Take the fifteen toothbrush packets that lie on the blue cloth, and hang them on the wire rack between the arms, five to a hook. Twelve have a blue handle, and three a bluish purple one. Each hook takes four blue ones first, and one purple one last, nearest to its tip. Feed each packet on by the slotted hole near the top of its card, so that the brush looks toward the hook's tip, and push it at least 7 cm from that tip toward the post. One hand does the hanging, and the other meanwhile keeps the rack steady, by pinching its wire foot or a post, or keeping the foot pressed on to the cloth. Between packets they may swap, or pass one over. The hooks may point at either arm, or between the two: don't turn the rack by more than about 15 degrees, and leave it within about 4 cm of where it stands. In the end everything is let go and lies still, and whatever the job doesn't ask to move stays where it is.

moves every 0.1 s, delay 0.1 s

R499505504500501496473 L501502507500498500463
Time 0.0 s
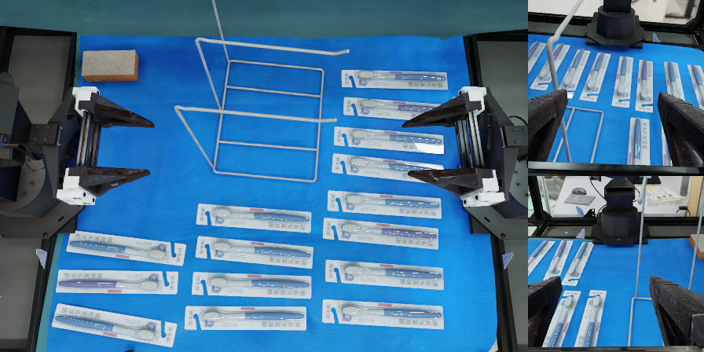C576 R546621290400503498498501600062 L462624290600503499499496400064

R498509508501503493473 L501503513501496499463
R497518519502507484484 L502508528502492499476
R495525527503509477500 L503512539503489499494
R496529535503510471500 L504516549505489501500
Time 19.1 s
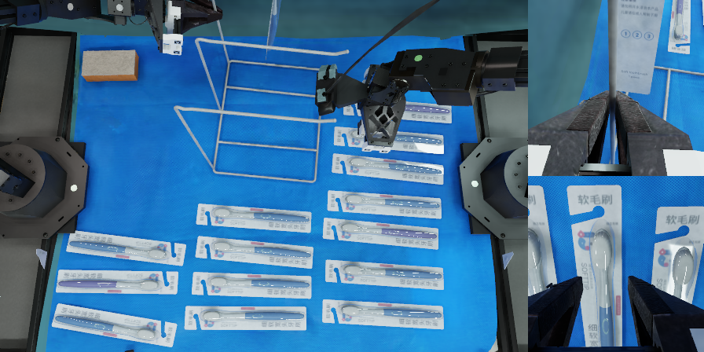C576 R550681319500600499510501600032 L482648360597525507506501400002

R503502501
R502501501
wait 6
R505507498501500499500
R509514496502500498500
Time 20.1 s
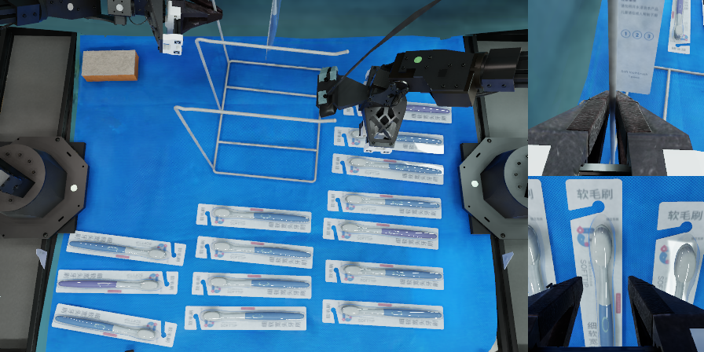C576 R552682319502600499509500600032 L482648360597525507506501400002

R507519496
R504521497
R502517498
R500511498
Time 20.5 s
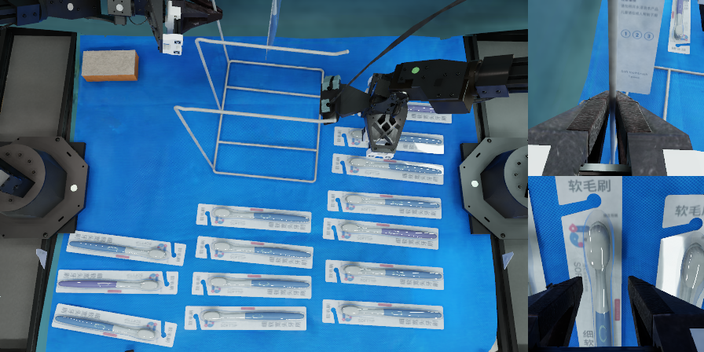C576 R554688319503600501509499600032 L482648360597525507506501400002

R499507498500501500493
R499505498500501500493
R499504499500500500495
R499505498
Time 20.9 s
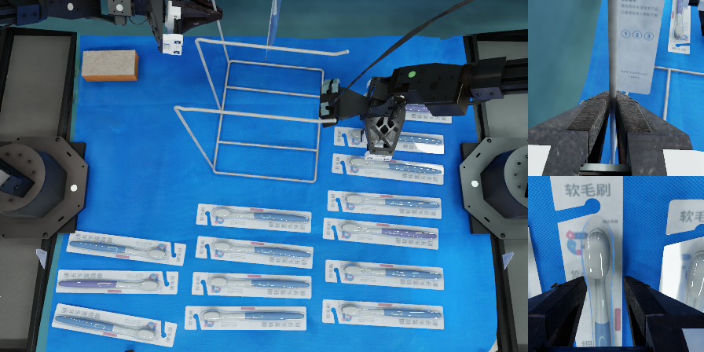C576 R554690319503600501509499600026 L482648360597525507506501400002

R499504498
R499503498
R500503498
R500502498
R500502498499500500482
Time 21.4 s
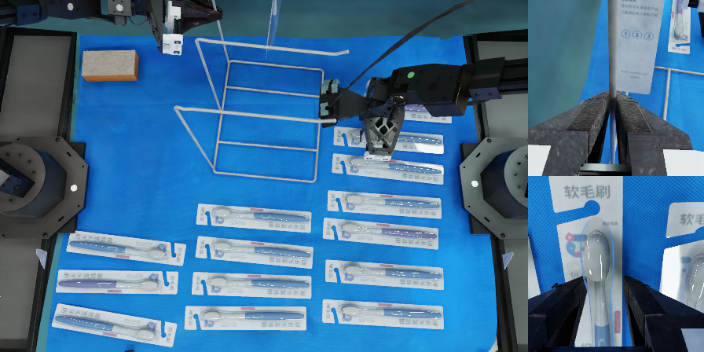C576 R554691319503600501509499600026 L482648360597525507506501400002

R499501498500500500482
R500502498500500500488
R500502499500500500490
R500502499500500500490
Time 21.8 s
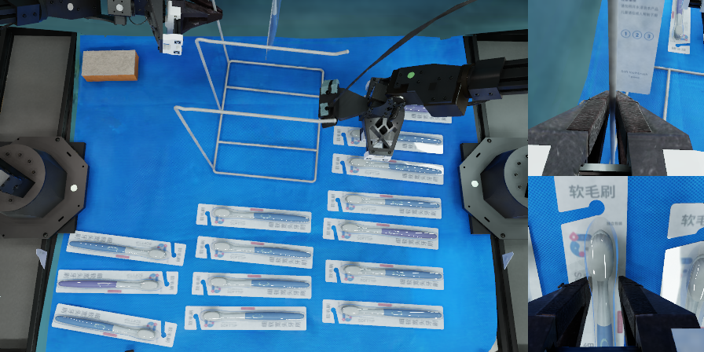C576 R554691319503600501509499600018 L482648360597525507506501400002

R501502499500500500490
R501502499
R501502499
R500502499
R500502499
R500502499
R500502499
hold
R500502499
hold
R500494499
R500486499
R495464504504502505490
R489444510509503512490
R482437517516504522490
R479440522520505528490
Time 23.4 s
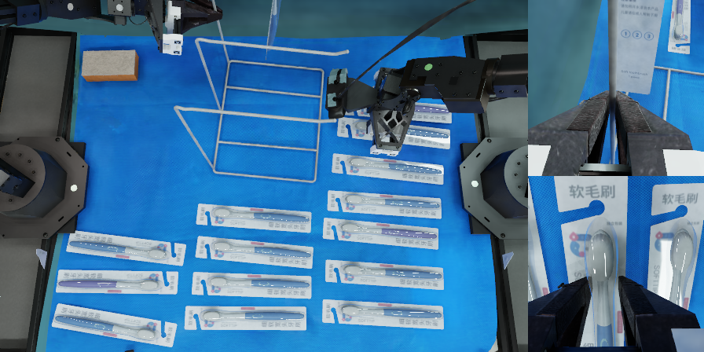C576 R553677322493599509513491599018 L482648360597525507506501400002

R479446523521505532490
R481450523520504534490
R482454523519503535490
R482455525518502536490
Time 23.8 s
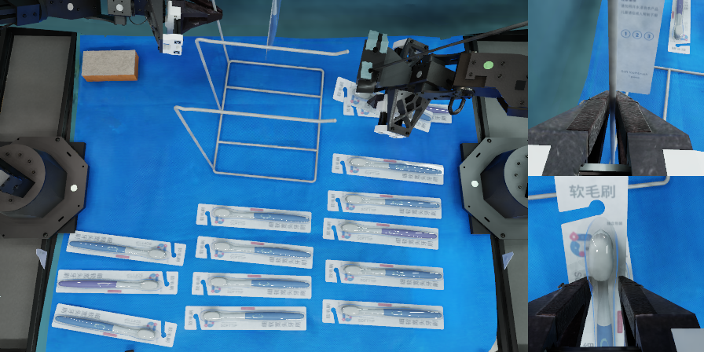C576 R546660330457584534526476593018 L482648360597525507506501400002

R485460527515500536490
R487463528513498536490
R492470526509496534490
R496474523505494531490
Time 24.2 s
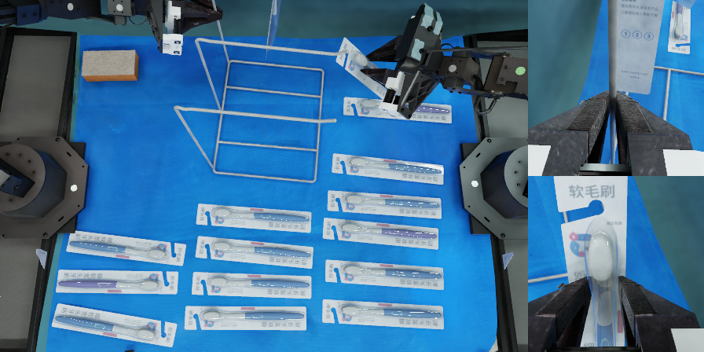C576 R541649340427552545537475589018 L482648360597525507506501400002

R499478520502489527490
R501482519500486524490
R503478520497484524490
R504473520494482524490
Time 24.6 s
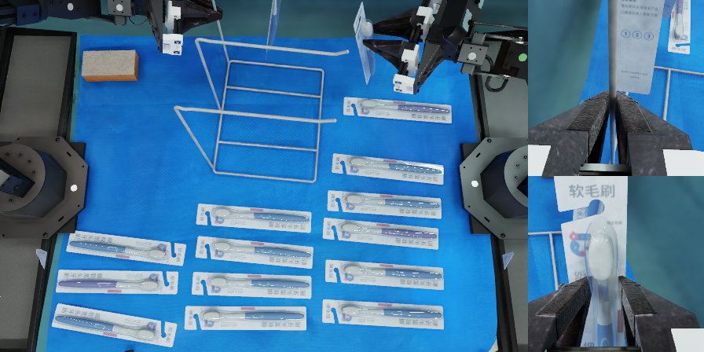C576 R542642348409526534531487594018 L482648360597525507506501400002

R501466521493481523490
R498464521493480522490
R485471514496486515490
R473479508498492508490
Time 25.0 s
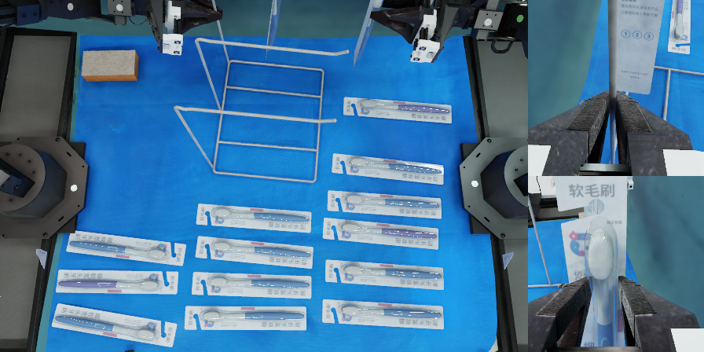C576 R541633355401504513513502599018 L482648360597525507506501400002

R473486503500496503490
R478489500500498502490
R488491502
R493492503
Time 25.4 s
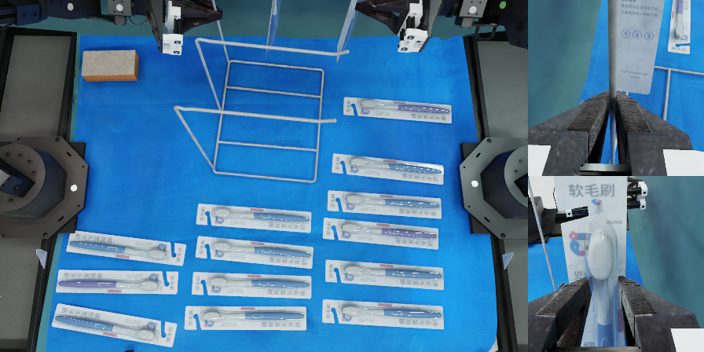C576 R534631354401504509509502600018 L482648360597525507506501400002

R496492503
R497492503
R497492502
R497492503
R497493501
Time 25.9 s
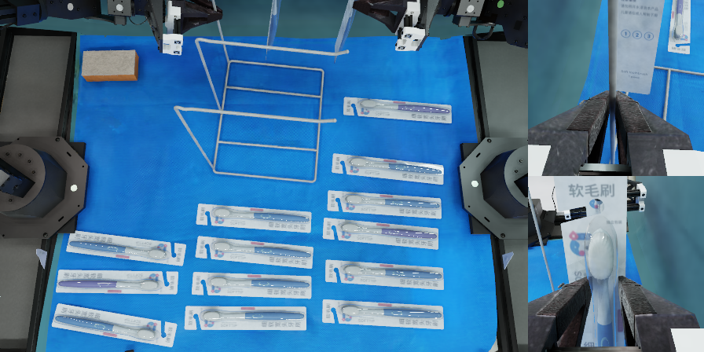C576 R534630355401503510510502599018 L482648360597525507506501400002

R498496501
hold
hold
hold
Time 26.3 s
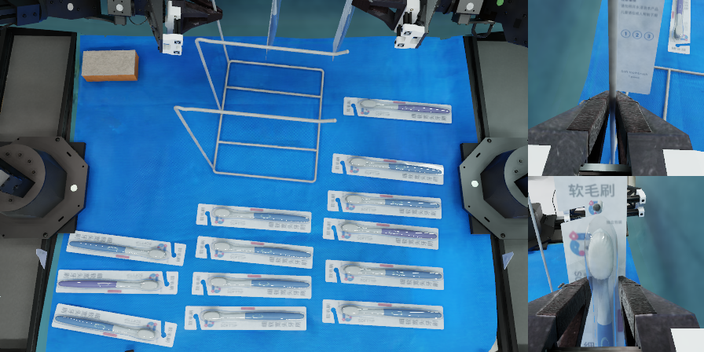C576 R533629355400502510510502599018 L482648360597525507506501400002

R497502500
R494505500
R492504499
R491503500
R492503500
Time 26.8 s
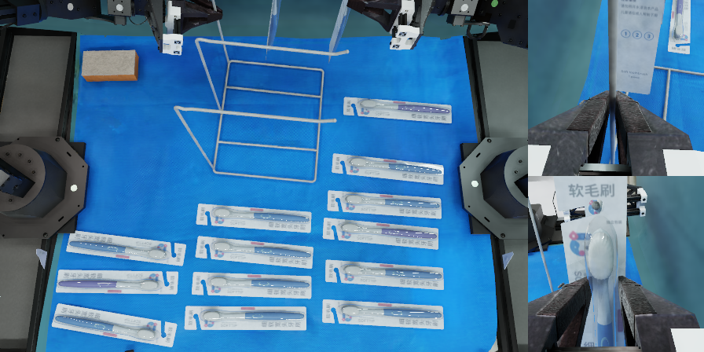C576 R531630355400502510510504599018 L482648360597525507506501400002

R494503500
R497502500
R499501500
hold
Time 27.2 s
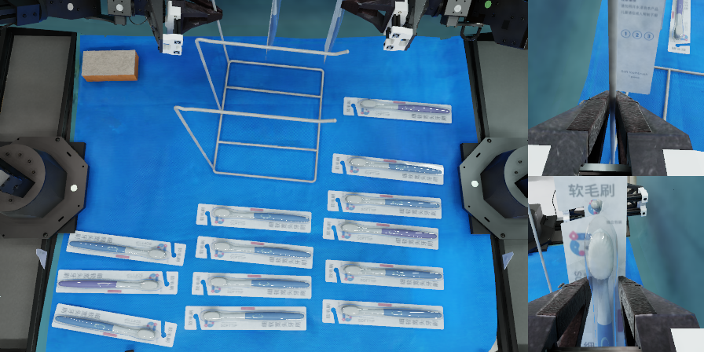C576 R529631355400502510510504599018 L482648360597525507506501400002

hold
hold
R499501500
R498503501
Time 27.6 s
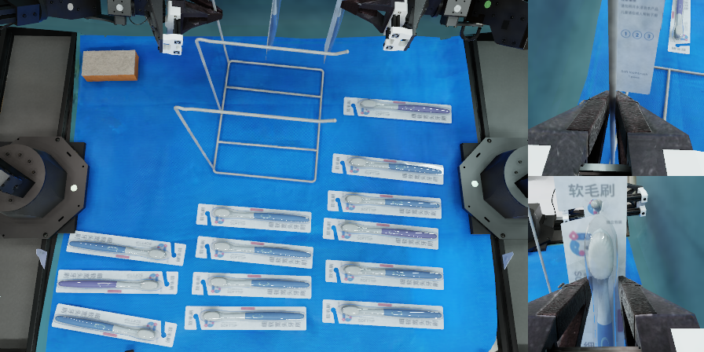C576 R529631355400502510510503599018 L482648360597525507506501400002

R497504500
R496504500
R493505500
R489507500
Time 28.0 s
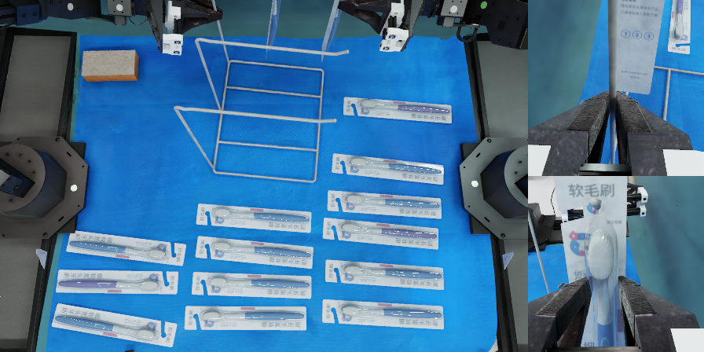C576 R528632355400501510510502599018 L482648360597525507506501400002

R487505500
R488503501
R481501502
R474500502
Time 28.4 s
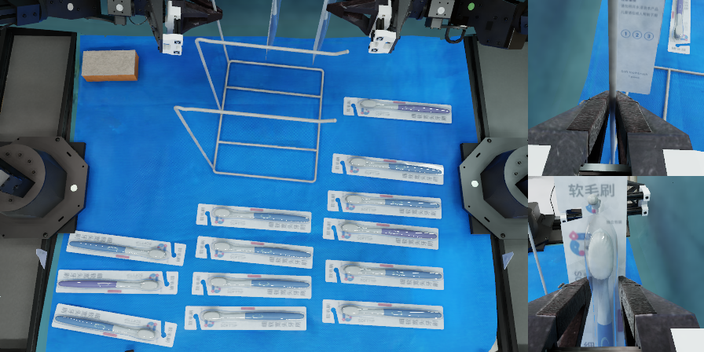C576 R523634356400502510510503599018 L482648360597525507506501400002

R467501502
R465501502
R471500502
R477501502
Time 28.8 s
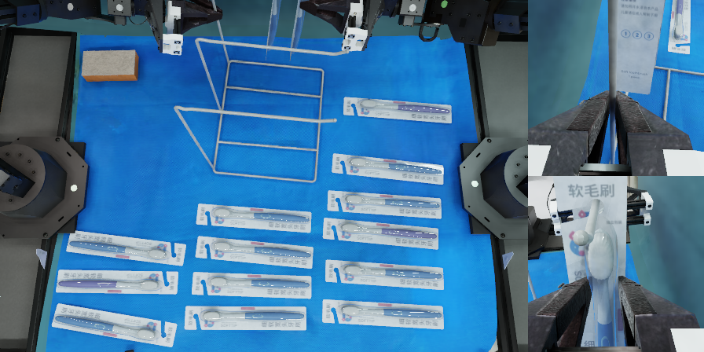C576 R511634357400502509510503600018 L482648360597525507506501400002

R488501502
R495500500
hold
hold
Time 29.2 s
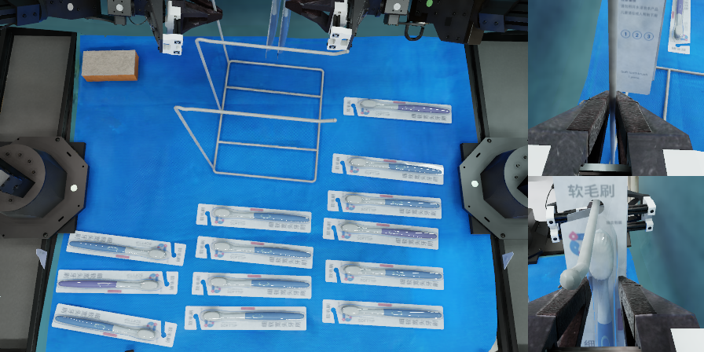C576 R508634357400502510510503599018 L482648360597525507506501400002

hold
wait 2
R501500500500500500516
R501500500500500500516
R509501499500500500512
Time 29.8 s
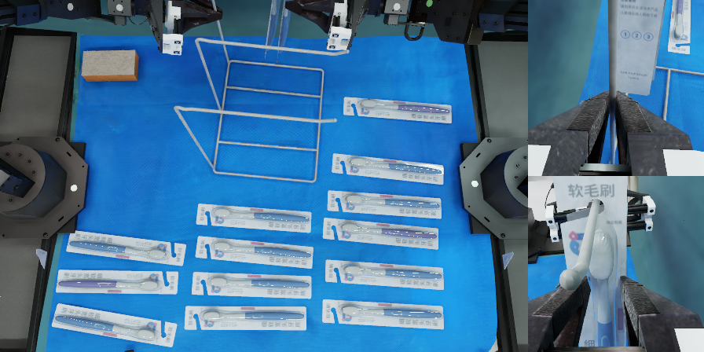C576 R508634357400502510510503599031 L482648360597525507506501400002

R517502499
R537507495501501498500
R555508493501503497500
R548520480502509487500
